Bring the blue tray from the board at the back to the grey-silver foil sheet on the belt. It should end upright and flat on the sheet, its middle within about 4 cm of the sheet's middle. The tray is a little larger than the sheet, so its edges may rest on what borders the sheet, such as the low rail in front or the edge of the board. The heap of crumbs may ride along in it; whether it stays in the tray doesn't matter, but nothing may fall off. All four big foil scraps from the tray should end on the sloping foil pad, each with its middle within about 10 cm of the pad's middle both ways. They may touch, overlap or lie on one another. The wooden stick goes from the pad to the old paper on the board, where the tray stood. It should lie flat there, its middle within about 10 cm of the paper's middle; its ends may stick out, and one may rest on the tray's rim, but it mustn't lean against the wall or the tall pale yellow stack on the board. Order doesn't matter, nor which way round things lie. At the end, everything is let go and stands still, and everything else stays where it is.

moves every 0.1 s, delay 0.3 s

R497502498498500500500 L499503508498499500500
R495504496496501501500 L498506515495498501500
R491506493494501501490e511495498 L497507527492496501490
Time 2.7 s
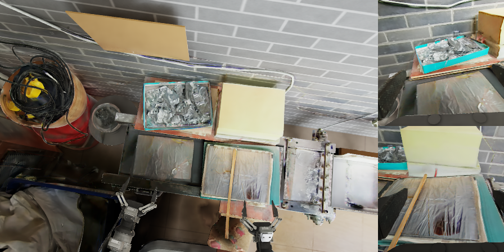C579 R562768238501532595600497500101e557739074 L457763256529527592595502470100e395736106

R488507492492501501490e514495498 L497508533491496501490
R485507491491501502487 L497507538491496500486
R485506491492501502492 L497509538491495501491
R486506491492501502489e507500502 L497508538491495501488
R487507491491502502492e511500504 L498509537490496500492e506517554
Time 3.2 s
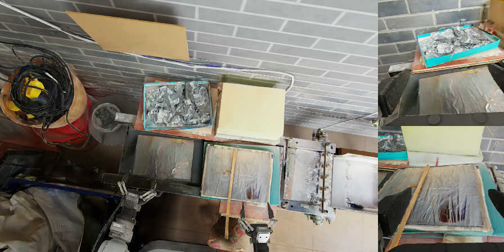C579 R559772235502542591600499498092e559738074 L456767267524540589597500474091e398744116

R486506492492501502489 L496509538490495501489e484504563
R485505493492501502493 L496509538490496503492
R487506492492501502490 L497510537490497503489
R486504493492501502493e510505509 L495510538491496503492
R487506492492502502489e531503515 L495511538490496503489
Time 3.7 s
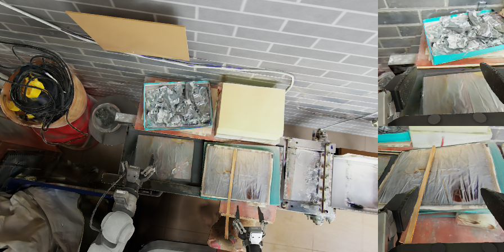C579 R553776230503556583600501495077e562738075 L455774284516556581599496483075e400751142

R485505493492501501492 L496511537490496502492e487472566
R484506492491500501489 L493509539490496503488
R485505493492499501492e551498534 L493510539490496503492
R486505493493500501489 L494510538490496503489
R486506493492501501493 L493511538490495503492e507467554
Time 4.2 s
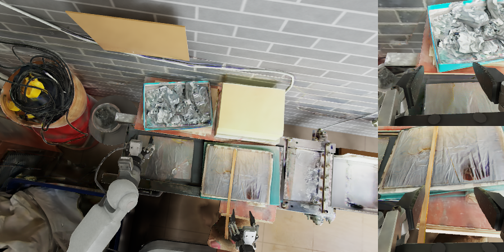C579 R547781225504569572599504490062e571740082 L454780302509571570600496491060e391741176

R486506493492500501489e522504531 L493510535491495503488
R489503496495500501493e518503526 L492507531493496503492
R491502497496500501495 L496508523493497501495e509474533
R495501498 L495504514496498501500e502477522
R496501499498500500493e511499515 L495502513497499502493
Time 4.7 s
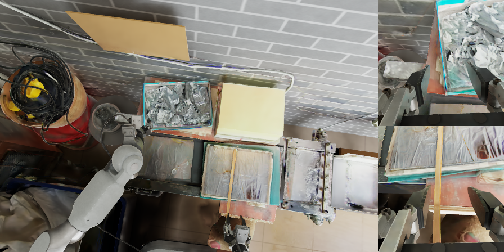C579 R541785221504579561599505488047e588741096 L452785319502582557600499499044e395728200

R496503497497501501494e516497519 L496504511497499501493
R496501499498500500495 L498504512497498500495
R497502499498500500500 L499504509497499500500e503481515
R496503498e512497516 L499503508497499501500e502479515
R497502498498500500500e518494520 L495501509
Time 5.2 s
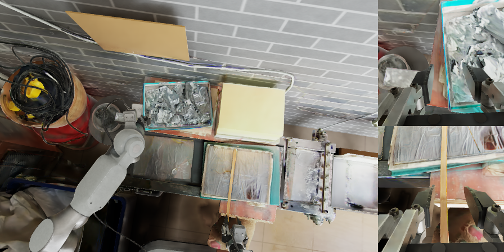C579 R539786219503582557599506487039e592741103 L451788326499586550600500502036e399720211

R498502499 L496502509498499501500
R497501500498500500500 L499503507
R499502499e513494516 L500501505e501483510
Re515492515 Le498484508
R502500501 L496499502
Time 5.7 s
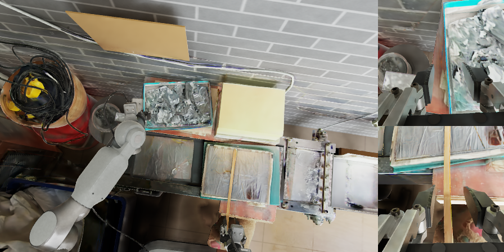C579 R537787218503584554599505486038e596740109 L450789330498588547600501503035e401715216

L497500501
hold
hold
hold
hold
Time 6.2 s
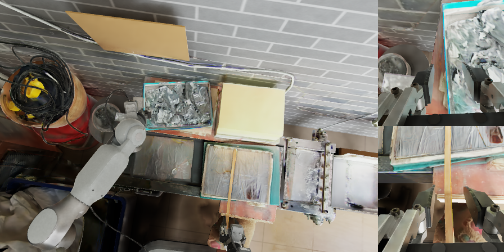C579 R537787218503584554599505486038e599739113 L451790331498589546600501503035e402711218

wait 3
R500506503 L500505502
R500511507 L500511505
R500518513e509497517 L501518508499499500500
R499522516e510496522 L502523509e515493511
R501521514 L500520509e512490511
R501517511 L496516509
R500509507500500500462 L498509505500500501464
R499503503500500500462e504498506 L501504501500500501464
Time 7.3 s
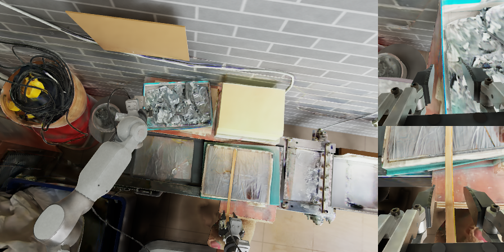C579 R537794223503584553599505486038e602738118 L451797334499589546600499504035e405710221

R498499501501500501474e504497505 L501500500500500501475
R500499500501500500490 L502500499500500500494
R499500500500500500490
R498500500500500500490
hold
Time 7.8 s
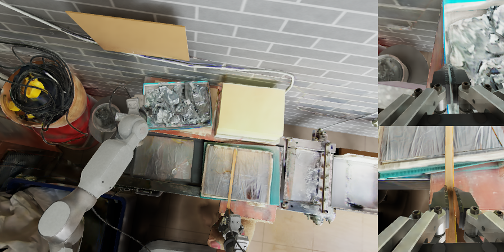C579 R538797225503584554599505486011e602738121 L450800336497589546600501505002e408709222

R500492500 L500496500
R500485500 L500492500
R494476502e504498514 L498485498e490485502
R490471503e502501521 L497480497e486480502
R487475503 L494482499
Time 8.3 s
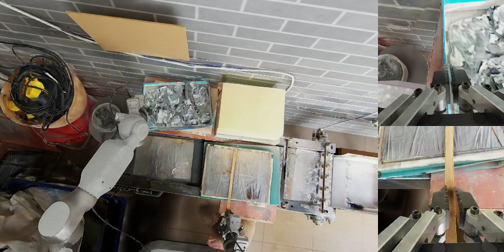C579 R537796225503585553599505485011e602739121 L451799335497589545600501505002e407709222

R487483502 L497489499
R490490500 L499493498
R492492501e505496516 L499494498e495487502
R494493501e508494519 L498494499e495485503
R496493502 L497493501
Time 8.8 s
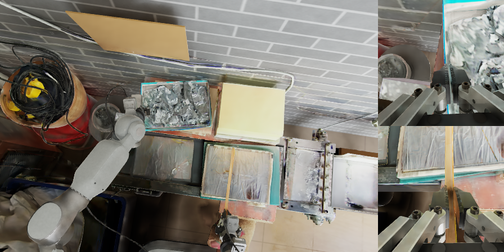C579 R533786226504584554599505485011e602740127 L449793334497589545600501505002e403703222

R494493500 L498494500
R493494500 L499495499
R495496500e503497510 L499496500e498491502
R498498500e505495508 L499497501e499491502
L499497502
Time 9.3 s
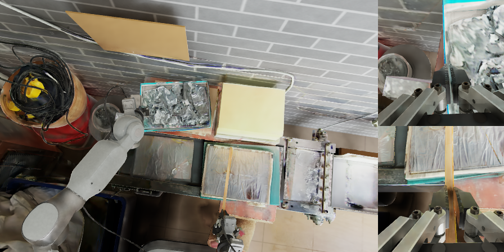C579 R531783226504584554599505485011e602740133 L448791333497589545600501505002e401700223

hold
hold
hold
hold
hold
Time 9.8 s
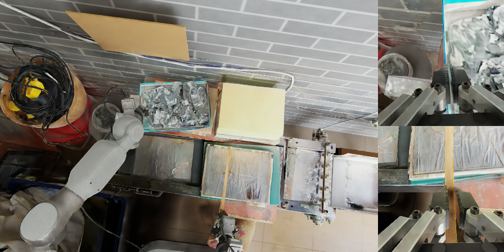C579 R530782226503584554599505486011e602739136 L448791333497589545600501505002e400698223

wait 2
R493499505500496499490 L497500495500501500498
R486498509501492497490 L494500490500502500498
R476497516502487495490 L490501483500503500498
R470497519502484493490e496497541 L489502478500504500498
R479498514502489496490e503490538 L493503484500503501498e485489493
R482498517502489495490 L494502483500503500498e486487494
R477499521502486494490 L493499480500504500498
R482498516502491497490e499489532 L491500485
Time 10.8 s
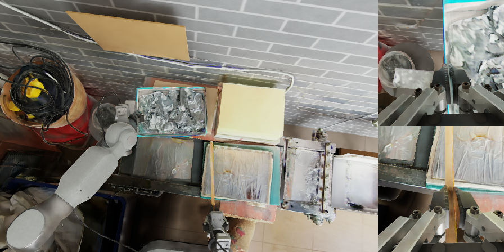C579 R520781231499583556600499504011e601739146 L444791327499589546600500501002e393696219

R487499519502492496490e503483534 L495501484499502501498
R484500527502488494490 L497501479500503500498
R488499521501491496490 L494501485
R493501523501493497490e501482527 L495503483499502500498e490491493
R490502530501491496490e501476533 L498502480499503500498e489490492
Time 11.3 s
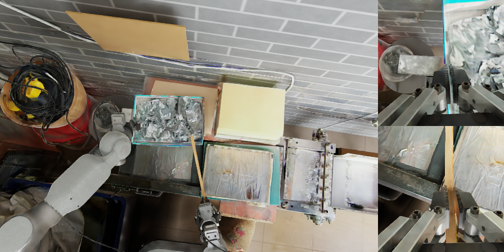C579 R511780240495582557597490522011e601734161 L441790319501589546600500497002e386692215

R496500529502494496490 L495501483
R496502527501494497490 L497501484500502500498
R495504531501493497490e499477526 L498500481500502500498
R498502532501495497490e500473528 L497501482
R499501533502494496490 L497502481499502501498
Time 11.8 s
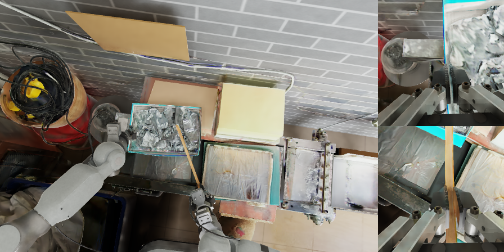C579 R507781252491581558592485535011e600726174 L438791310503589545600500494002e380689210

R496503534501492496490 L497502480499503501498
R498502530501494497490e496474524 L496502482
R499501533502495497490 L497502481499502500498e492492492
R497503535501493496490 L496502479e491491490
R498503531501494497490e491475522 L496501482499502500498
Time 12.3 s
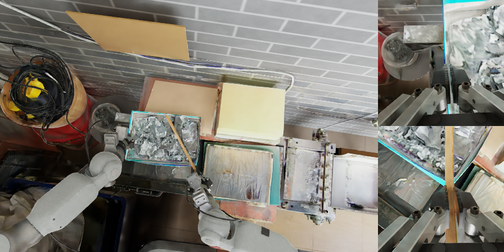C579 R504782267488581557586480546011e599716185 L437791302504590544600500491002e375687205

R500501533502495496490 L497501482
R498502536501493496490 L497500481500503500498
R498502531501494497490e487476520 L497502483
R502502533502495496490e486472520 L498504484499502500498
R498503534501493496490 L498506485
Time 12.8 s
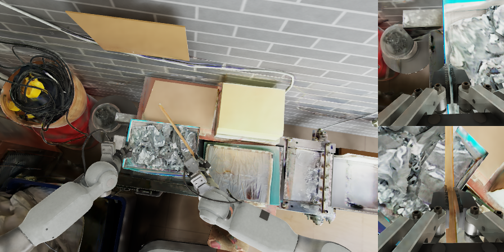C579 R502783282485580557579475556011e595705196 L435791293506590543599500488002e371685201

R498501532501494497490 L497506487498501501498
R501502533501495497490 L499508489
R498504535501494496490e475476520 L499509491
R499503531502495497490e476474518 L498509493
R501506532502496496490 L499511496
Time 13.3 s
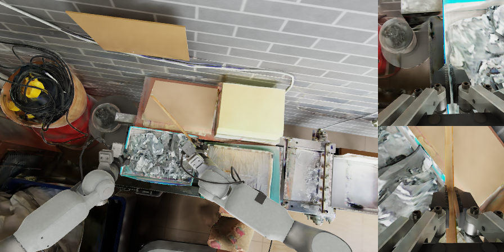C579 R500784297482581556571471564011e588695204 L434793286507590542599500485002e368684197

R500515532501496497490 L500513499
R498510523501497498490 L500511499
R502517520 L500510501
R497525522e472509508 L501510504
R496521515e476507507 L501509503
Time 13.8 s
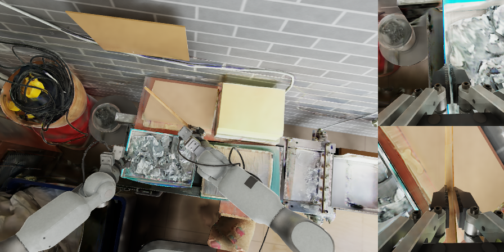C579 R497787311480580556564467570011e576689212 L433797284506591542599500485002e368685197

R501522515 L500509502
R499527518 L501510503
R498522511 L500508502501500500498
R501517505 L499507499503500500498
R502515505 L499507498504500500498
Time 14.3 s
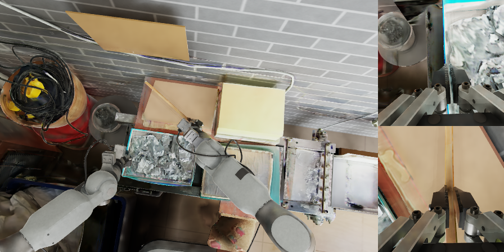C579 R496797320480580557563466570011e566693215 L433801286506591542599500485002e369687199

R499513500499499499514 L500506497502500500515
R500506499499499499513 L500504497500500500515
R501500501500500500511e502505498 L500501499499500500512
Re502505498 L500501499
R499502498 L500501499
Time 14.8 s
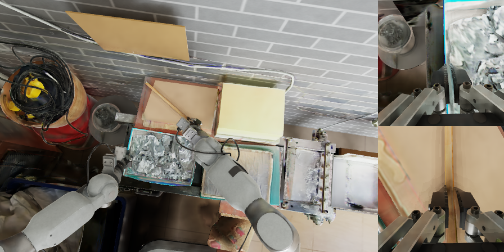C579 R496805322480581556563466570016e559698215 L433803286507589546599500486008e370688199

R499502498
hold
R498492497 L499494497
R498484494 L499486495
R498475491500501500500 L500477494500503500500
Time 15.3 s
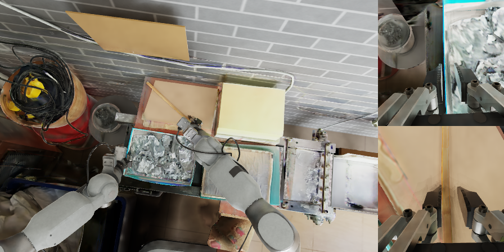C579 R496804322481580556563466570023e561699214 L434803286507589545599500486015e369688198

R498472488500502501500 L501474494500505500500
R495479485498505502507 L503481495500511501509
R496488484496509503507 L505490496499517502509
R495494483496511503510 L503496495498519502512
R497496483495511503507 L501497497498518502508
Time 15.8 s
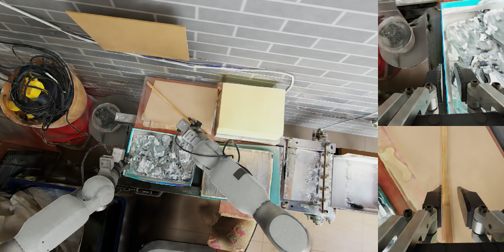C579 R496796318482581556565467568023e566694214 L434796283509589544598501479017e367685195

R497498482495511504510e503498500 L500498497498518502511
R498496484496512504507e502494501 L501498497498519503508
R501496485496511502510 L500498497498518503511e503487507
R500496485495511502507 L502497498498518502508e505485510
R499497484495511503510 L502497498498519503511
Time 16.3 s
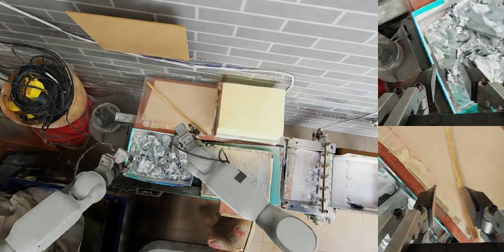C579 R495794310488585551580477556037e569695213 L437794280520591536585502447033e365681194

R498497484495511504507e500493502 L501497499498519503508
R499498483495512503510e499489503 L502497498498519502511
R501495487497511501507 L502497499498519502508
R498496484496511503510 L502498498498519503511
R497497484495512503507 L503497499498519503508e513486517
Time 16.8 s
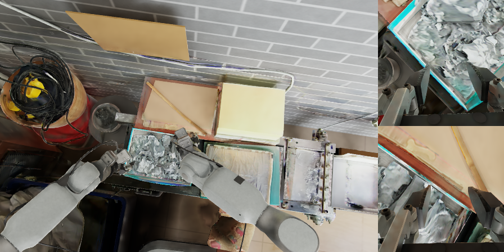C579 R495793301494589545591486539051e570694213 L439793278527593524561503421048e368676198

R499497485495512503511e499496501 L503497498498519502511e514486517
R497496485496511503507e499495501 L501497499498519503508
R500495486496511502510 L501498498498519503511
R499496484495511503507 L503498498498519502508
R498498482496511503507 L505499496498518502508
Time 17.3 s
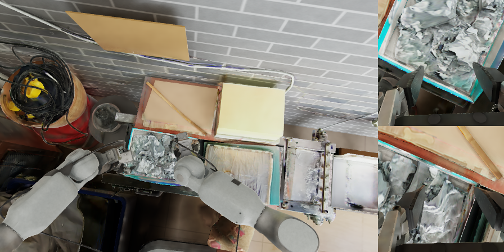C579 R495792293499593537598493520065e569694214 L442791275529595510529501404063e373671205

R499499483496510503500 L506500495499516502500
R499500486497507502500 L507500495499512502500
R500499490498506501500 L506501495499509501500
R500500490498505501500 L506501495499507501500
R499500492499504502500 L504501495499506501500
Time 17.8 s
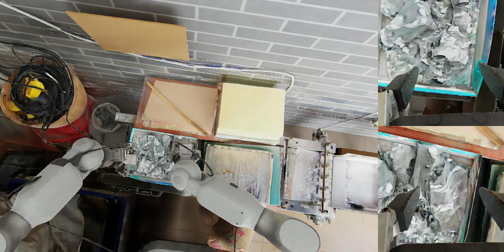C579 R495792284501595530600498502075e570694213 L445791272527596498498498400075e380668212

R500500493499503501500 L504500496500506501500
R501501492499503501500 L504500497500505501500
R500500493499503501500 L505500495499505500500
R501500493498503501500 L505501495499505500500e502504502
R500499497 L502501498500503501500
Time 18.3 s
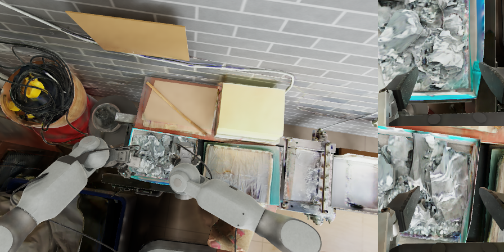C579 R495792280502596527600500495075e570696213 L447791270525597494487497401075e383667214

L502500499
hold
hold
hold
hold
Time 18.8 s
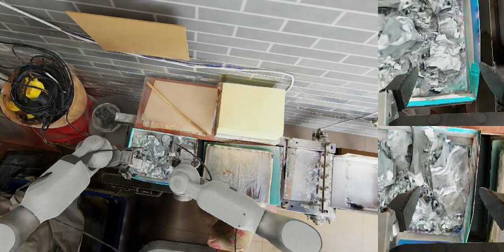C579 R494792278501597525600501492075e571696212 L448791269524597492481497402075e384668215

R501506502501501500500 L501506500
R501511503 L503512499501501499500
R501520503502500499500 L506520498
R501524505 L507525497502501500500
R501526503502500500500 L508526497
R503524505e496520494 L507526496501501500500
R502521504e495519495 L506522497
R500518503 L504518498e503514502
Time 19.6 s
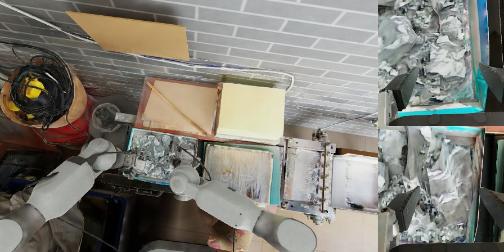C579 R495799280502596528600501491075e569700212 L451799269524597495480499402075e385672217

R498508503500500500460 L503510499500500499460e500510500
R499503501500500499460 L501504500500500499460
R499500500501500499470 L500500501500500500466
R500500500501499500477 L500500501500500500478
R500501499500499500477 L500500500500500500478
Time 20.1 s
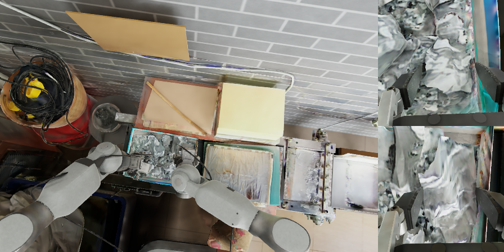C579 R496807281502596529600501490062e568706210 L453807267525597495479500402061e387677218

R500501500500500500477 L500500500500500500478
R500490500 L500492500
R499480499 L500483500
R509468500 L507473500
R519462500e527489494 L514468498
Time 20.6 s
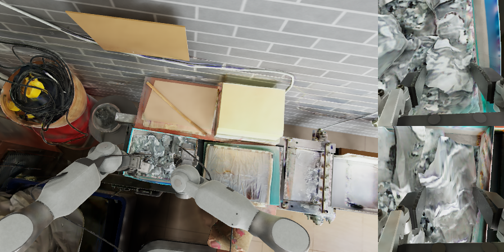C579 R496807281503595530600500490059e569705210 L453807267525597495479500402055e387676218

R532461498e536489490 L528467496
R534463495 L535469495
R522477497 L525482496e502498502
R505490500 L511493498e499503499
R496498498 L500501498
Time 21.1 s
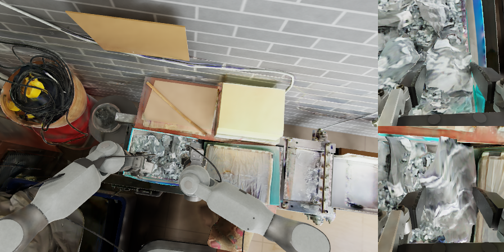C579 R506792280503596529599500490059e578701208 L459794267524597495480500402055e386671217

R497499499 L499501498
R498499500
hold
hold
hold
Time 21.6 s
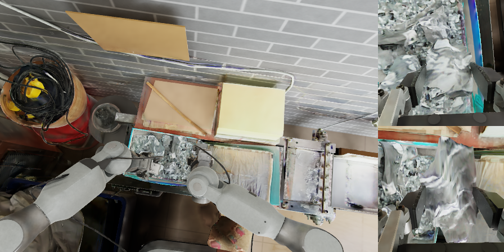C579 R509788279503595530600500490059e584698206 L464791266525597495479500402055e387671218

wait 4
R507499498499497499490 L508500498500496499490
R513499497498495498490 L517500495499492499490
R525499497498494498490 L529499491498488498490
R529500495498493497490 L536498490497485498490
R523500497499495497490 L526499491498491498490
R520499496499494498490e513483496 L526499491498491498490
R525499495498492498490e516479494 L531499491498486498490
R525499498499496497490 L527499491498491498490e509497507
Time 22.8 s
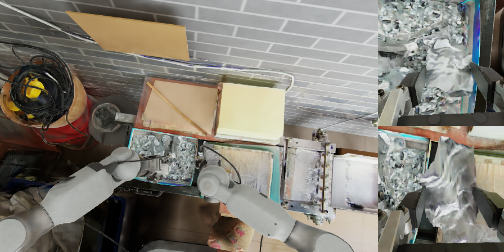C579 R517787277502596527600498500059e590695203 L474790263527596497498498400055e388673219

R522499498499495497490 L528499490498491498490e511496508
R524500494498492497490 L528498494499486499490
R524499497499496498490e510478496 L524499491498491499490
R522499497499495498490e509474497 L526499490498491498490
R527498496498492496490 L531499493498486498490e518492512
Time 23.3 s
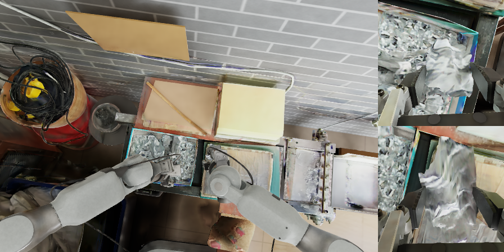C579 R526787275502597524599495512059e595689201 L487790260530595500520494402055e391675221

R525500497499495497490 L523499491499491499490e517490510
R523500497499496498490 L523499492499491499490
R525500494498493497490e502461499 L528499493498486499490
R524499498499495497490e498461502 L526499490498491498490
R527497499499494496490 L526499490498491498490e519495510
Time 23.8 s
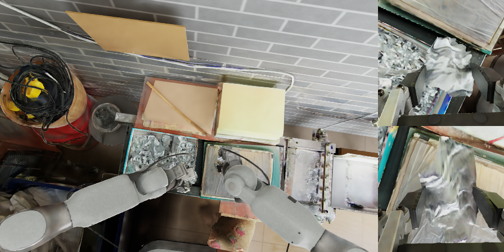C579 R536786273502598522597493523059e600680198 L499789256533594503539490408055e398674225

R528499496498492497490 L530499492498486498490e526492513
R524499497499495497490 L524499493499491500490
R525500498499496496490 L523500492499491499490
R525502495498494497490e496476498 L530499493498486498490e524501510
R523501498499496497490 L526499490498491498490e523495509
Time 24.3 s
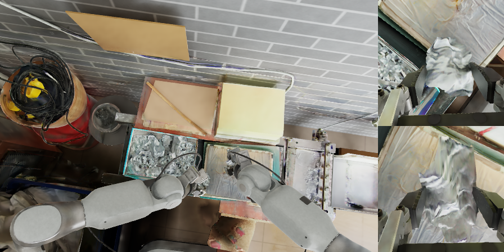C579 R546786271503598519593491534059e600665197 L513789252534594507557485420055e405675229

R523503500 L523502493499493500490
R522507498500499499490e498488498 L525505496499490500490
R525511497e496487500 L532509492499494499490
R524511499 L528513495
R515512500 L516515499
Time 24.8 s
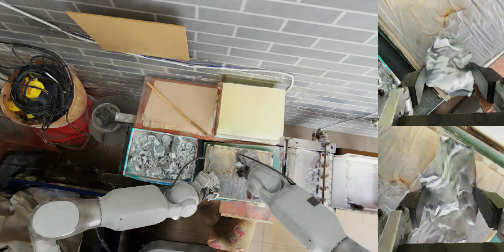C579 R555787269504598517591489541059e600658197 L524789249534593510571481432055e415676232

R508513499e489494507 L508515500
R503509499500500500520e488492507 L502509502500499500520
R505502500500500499520 L501504500500499500520
R505499502501500499517 L501501501500499500517
R503500502501500500505 L500501500500500500506
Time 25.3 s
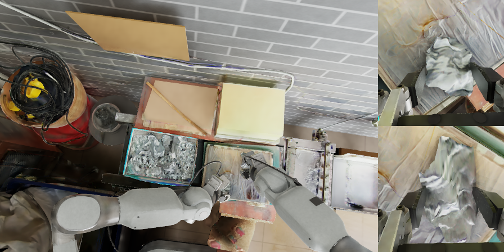C579 R561792267504598517590489541060e597655198 L533795247535593511573480435056e424682234

R503500501
R503501500
R502501500
hold
R501488500 L500488501
